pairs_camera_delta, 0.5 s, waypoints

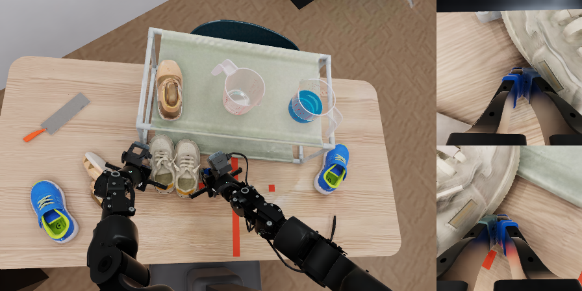R -43 78 863, -57 -29 77, 81 -38 46, 0. L -201 68 841, 10 -12 99, 93 35 -5, 0. Camera 864, 17 -27 -95

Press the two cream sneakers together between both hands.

R: position x=+17 y=-19 z=-47 rotation rx=+4.1 ry=-2.1 rz=-0.9 | L: position x=-8 y=-1 z=-29 rotation rx=+4.7 ry=+1.1 rz=-1.1
